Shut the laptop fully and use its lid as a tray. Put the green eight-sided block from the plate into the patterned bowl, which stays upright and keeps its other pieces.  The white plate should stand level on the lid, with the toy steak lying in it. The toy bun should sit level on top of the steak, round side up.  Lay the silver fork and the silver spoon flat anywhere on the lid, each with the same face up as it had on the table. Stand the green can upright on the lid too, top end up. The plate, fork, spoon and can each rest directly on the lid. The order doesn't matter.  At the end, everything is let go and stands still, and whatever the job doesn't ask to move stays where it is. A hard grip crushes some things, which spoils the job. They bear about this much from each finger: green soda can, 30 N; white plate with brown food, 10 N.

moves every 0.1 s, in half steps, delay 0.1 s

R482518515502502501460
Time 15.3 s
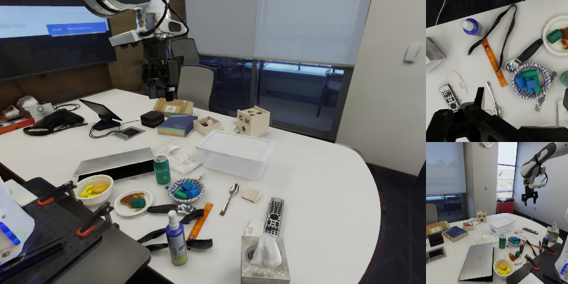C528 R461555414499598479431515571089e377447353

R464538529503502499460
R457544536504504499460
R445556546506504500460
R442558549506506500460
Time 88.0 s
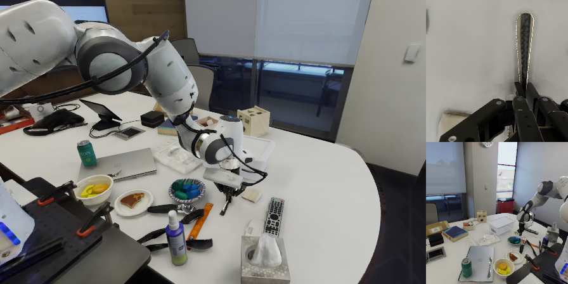C528 R511662431500600500410500544010e444515380

R476392506500504500491
R450366509499506502491
R419380513499510502491
R396402515499510504491
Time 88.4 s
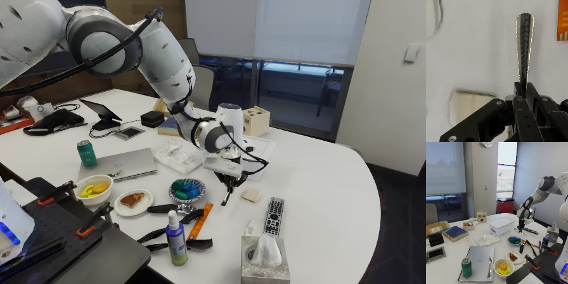C528 R512649433502600501411501546010e442506380

R386430514499512504491
R408458507499510504491
R411476510501510503491
R412488513503512499491
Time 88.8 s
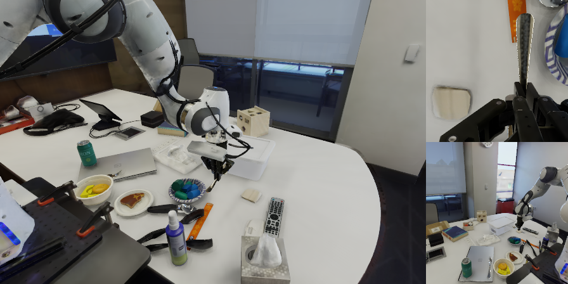C528 R499639436499600499414500550010e436492382

R406494519503514499491
R424496515503510497491
R421494518503510497491
R420492520503512497491
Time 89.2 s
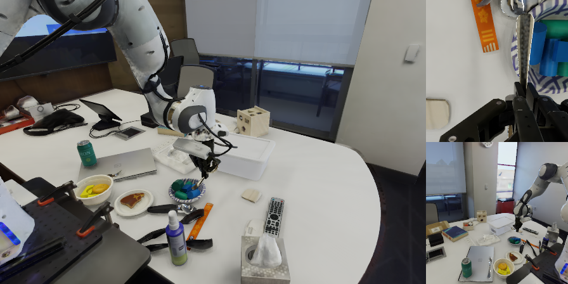C528 R487638439499600499417500555010e432488384

R411494523503514497491
R427494518503510499491
R423494519503510499491
R420494520503512497491
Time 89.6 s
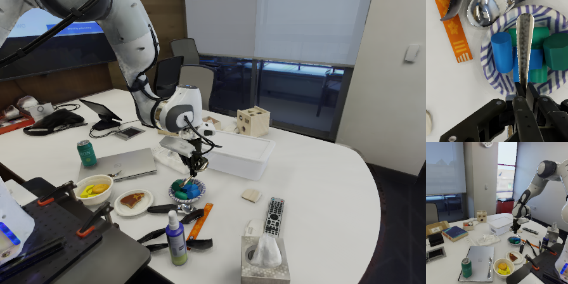C528 R476639442499600499420500560010e427485388

R413494523503514497491
R427494518503510497491
R424494521503510499491
R422494522503512497491
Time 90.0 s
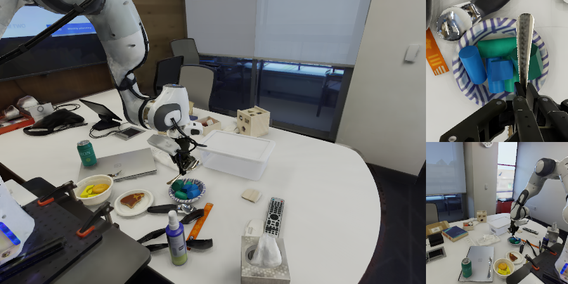C528 R464639446499600499424500565010e422482392

R412494525503514497491
R429496521503510497491
R422494522503510499491
R422494522503510499491
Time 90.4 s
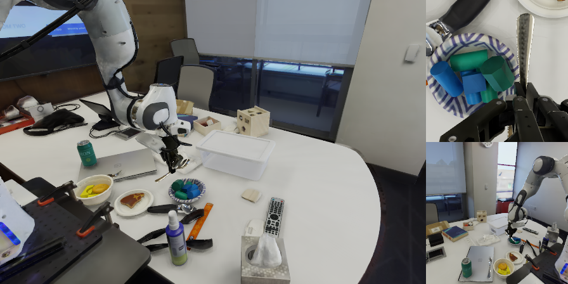C528 R453639449499600498428501569010e417480396

R412496525504512499491
R429496519504510499491
R424496521503510499491
R422496521503512497491
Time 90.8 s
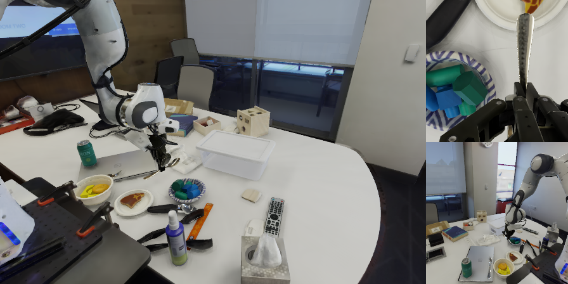C528 R442639453499600499432500573010e411479399

R414496526503512497491
R428496523503510499491
R423496523504510499491
R423496523504512499491
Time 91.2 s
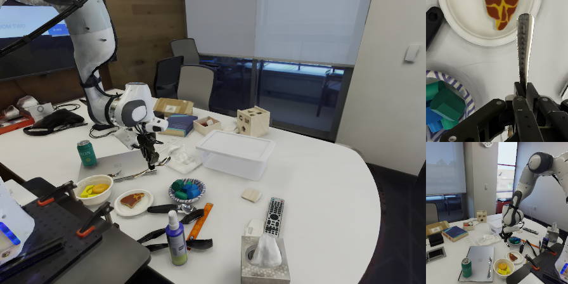C528 R431639456500600498436501577010e405478403

R415498524504512499491
R429498519503510499491
R424498521503510499491
R422498522503510499491
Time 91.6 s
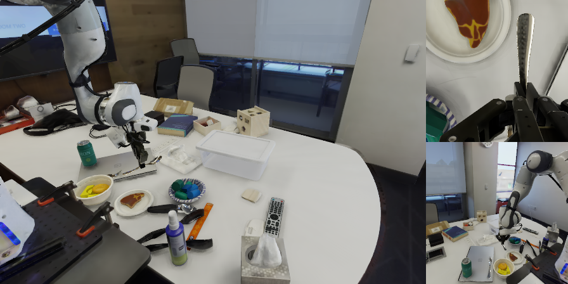C528 R420639460500600499441501581009e399477406

R412498525503512499491
R429498521504510499491
R426498522504510499491
R424498521504510499491
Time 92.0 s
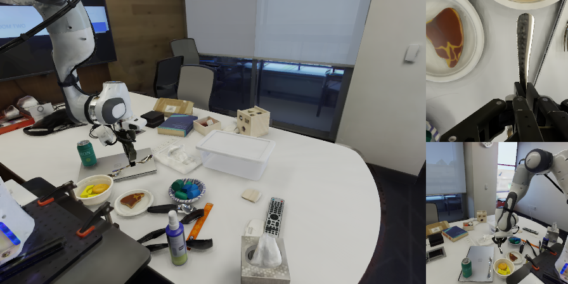C528 R408639464500600499446501584009e392477409

R415500524503512499491
R429500519503510499491
R424500521503510499491
R422500522502510501491
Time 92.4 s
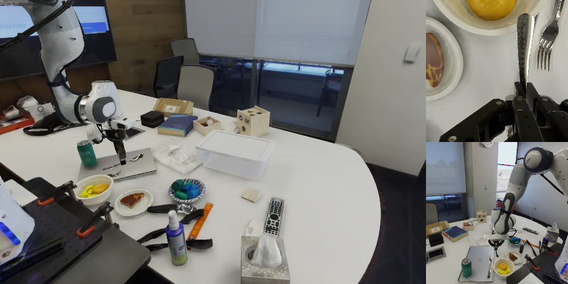C528 R397639467500600499451501587009e385477411

R416502527502512501491
R432502524502510501491
R428504527503510499491
R425506530503510499491
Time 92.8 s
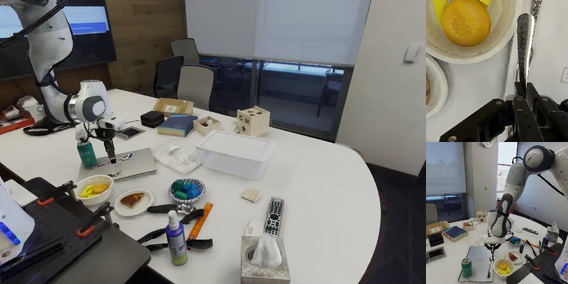C528 R386639470500600499456500590010e378477412

R416508533500512500491
R430510528500510500491
R433530527500508500491
R435550525498510499491
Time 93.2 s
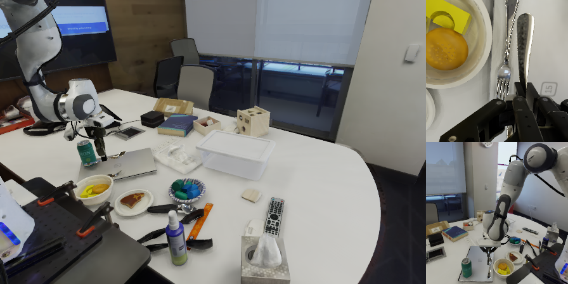C528 R375638473500600501462499592010e371477413

R435562527497510501491
R449558524497506501491
R463564520
R477564517498502499491
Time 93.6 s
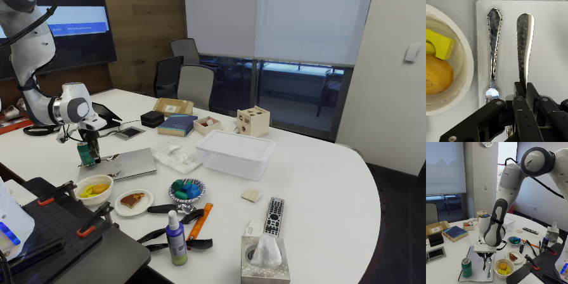C528 R366643475500600500466500594010e366482416

R484564515
R486560514
R486554514502502501491
R488542515
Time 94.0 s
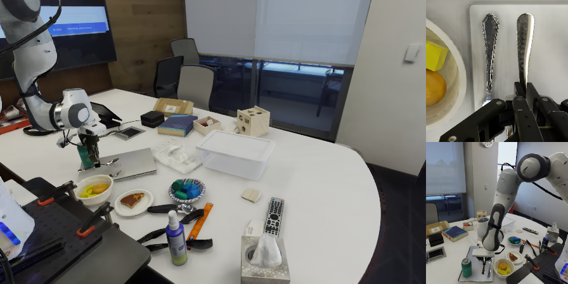C528 R364649476501600499467501594010e364487419

R489538513
R489536513
R490536511
R490538511
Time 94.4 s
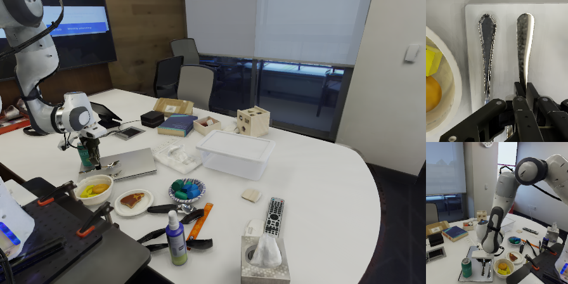C528 R364652476501600499467501595010e364489421

R490540509
R488534509
R488528509
R488522509
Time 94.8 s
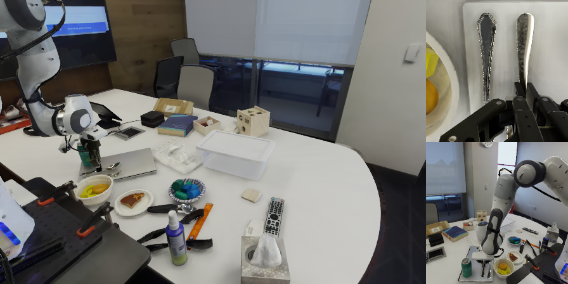C528 R364654476501600499467501595010e363492422

R488520510
R488518509
R489518507
R490514503
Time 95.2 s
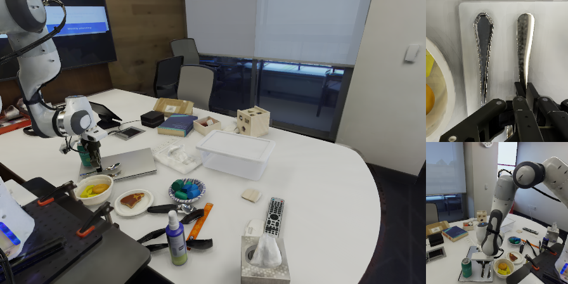C528 R364656477501600500467501595009e363493422

R495508502
hold
hold
R500494500
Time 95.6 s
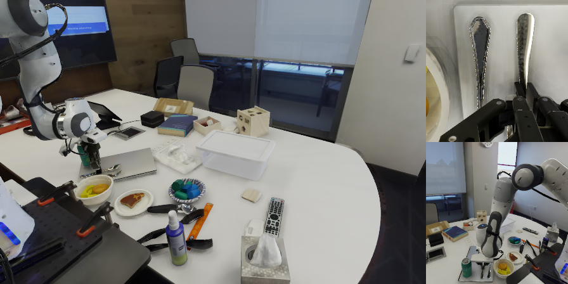C528 R363658478501600500467500594009e363495423

R501496498
R501496498
R501496498
R501496498
R501496498
R501496498
R501496498
R501496498
R501496498
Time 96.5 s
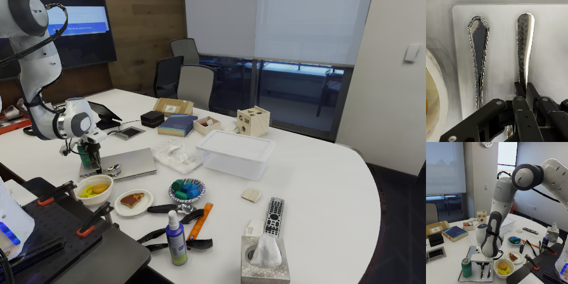C528 R363658478500600500467500595009e363495423

R501496498
R499496496
R499498496
R499498496
R502498494
R502498494
R502498494498498499515
R501500496498498499515
R501500498498498499514
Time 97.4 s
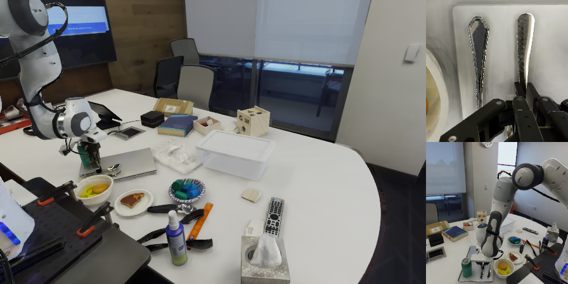C528 R363657478500600500468500595013e363494423

R501500498498498499507
hold
hold
hold
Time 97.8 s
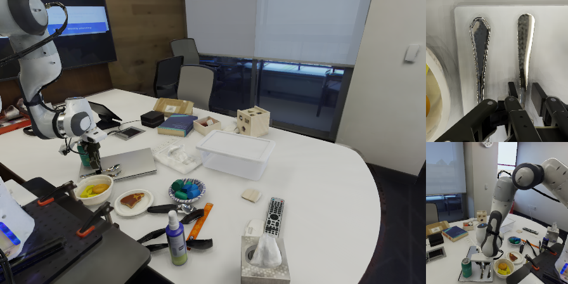C528 R363657478500600500467500595024e363494423

hold
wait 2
R504468499
R505434498
R522402474497488503500
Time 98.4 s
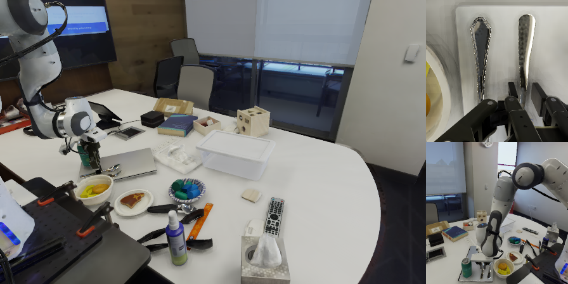C528 R363656478500600500467500594024e364492422

R538382448492476505500
R553402424488468509532
R560428411488464510532
R550458420490468511530
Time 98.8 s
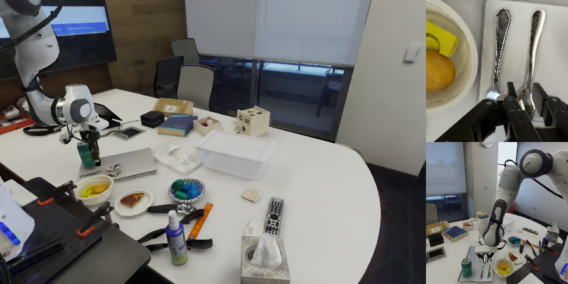C528 R368643473499600495456504590030e369482416

R547482419490468511521
R543494422488466510512
R535500434490470509500
R539500435490468509500
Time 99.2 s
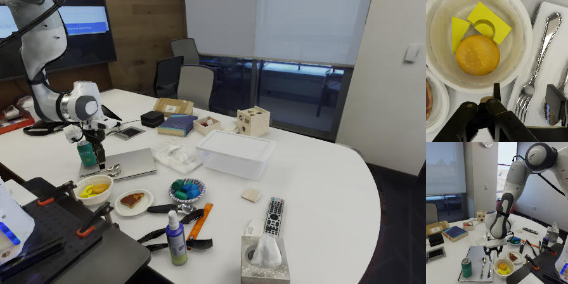C528 R377639460495599488441507580056e378476411

R542498432490466509500
R536496441492470510500
R542496439492468510500
R545496435490466509500
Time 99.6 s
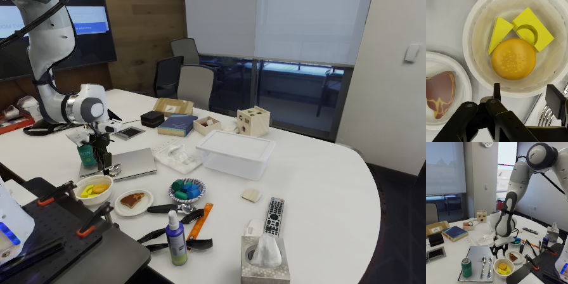C528 R384640450494598481428509569056e384474409

R540496442490470509500
R543498441490470509500
R546498438490466509500
R539498446493470508500
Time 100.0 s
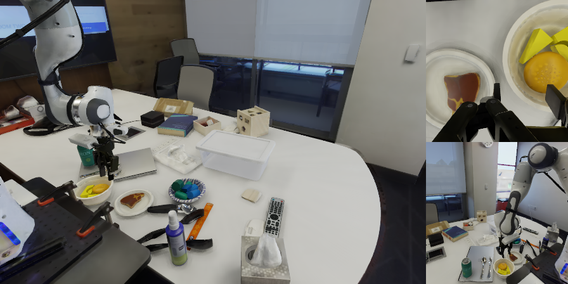C528 R391640440493596474417509555056e389473406

R545498442492468510500
R550498438492466510500
R548498443493470508500
R552498440491470507500
